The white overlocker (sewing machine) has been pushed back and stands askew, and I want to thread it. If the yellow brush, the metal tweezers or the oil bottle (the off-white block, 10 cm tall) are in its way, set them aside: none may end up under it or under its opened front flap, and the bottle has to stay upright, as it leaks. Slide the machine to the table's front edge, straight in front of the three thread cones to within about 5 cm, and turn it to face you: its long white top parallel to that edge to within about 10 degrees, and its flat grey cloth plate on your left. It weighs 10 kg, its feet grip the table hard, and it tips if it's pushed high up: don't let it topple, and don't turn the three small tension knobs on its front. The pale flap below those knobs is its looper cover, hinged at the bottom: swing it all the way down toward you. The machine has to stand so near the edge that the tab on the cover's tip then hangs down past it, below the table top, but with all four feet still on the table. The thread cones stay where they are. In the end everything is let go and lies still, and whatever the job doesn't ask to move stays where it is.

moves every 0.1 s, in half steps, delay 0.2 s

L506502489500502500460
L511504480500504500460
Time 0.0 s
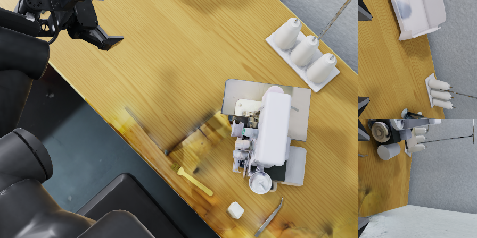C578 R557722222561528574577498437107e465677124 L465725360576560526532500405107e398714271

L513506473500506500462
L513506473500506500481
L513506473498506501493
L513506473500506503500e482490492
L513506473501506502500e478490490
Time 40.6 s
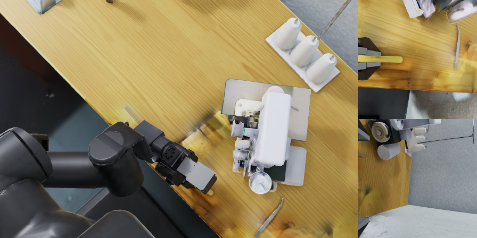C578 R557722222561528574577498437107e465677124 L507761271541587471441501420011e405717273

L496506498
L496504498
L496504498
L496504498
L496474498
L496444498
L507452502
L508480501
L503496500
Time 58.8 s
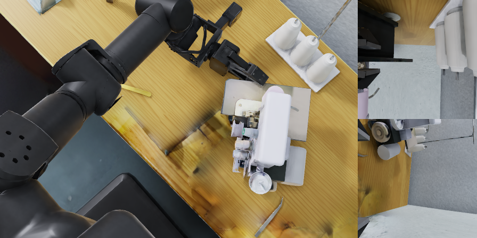C578 R557722222561528574577498437107e465677124 L546738325582501442501400500032e456698313

L509498495e494494508
L499508498501500502468
L500504500500500500468
L498502501500500500481
L500498500498500501493
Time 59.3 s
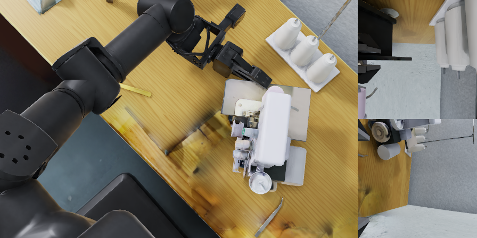C578 R557722222561528574577498437107e465677124 L548737323582500442500400500014e455698313

L500498500500500500493
L500498500500500500493
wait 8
L506486498499500496493
L515470493496502493493
L517460483503502492493
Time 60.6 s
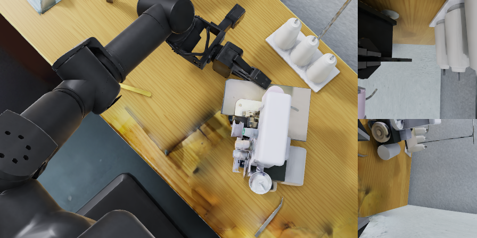C578 R557722222561528574577498437107e465677124 L548738324582501443500400500008e455698313

L516450476508502491493
L509438468509504486491
L507430459508504485490
L500448460502504487490e463522487
L492468467495502491491e463512497
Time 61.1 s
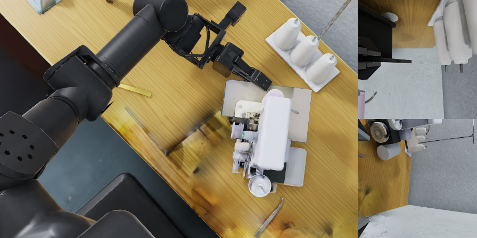C578 R557722222561528574577498437107e465677124 L548735322582508444502401489010e450703310

L492484475496504495492
L484490479495502497492
L479488476495498497492
L479484473493498495492
L481480469495498494491e456516483
